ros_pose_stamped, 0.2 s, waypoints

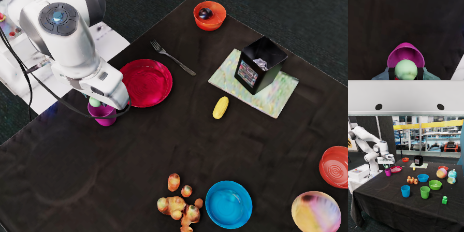R 335 -122 129, 0 0 -100, -97 -26 0, 35. Camera 749 -270 775, -31 34 -89, 74 67 0
pose: {position: {x: 0.3354, y: -0.1216, z: 0.1293}, orientation: {x: -0.793, y: 0.609, z: 0.001, w: 0.001}}
gripper: {position: 0.0347}

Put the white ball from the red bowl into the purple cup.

pose: {position: {x: 0.3364, y: -0.1190, z: 0.1283}, orientation: {x: -0.795, y: 0.607, z: 0.000, w: 0.002}}
gripper: {position: 0.0304}
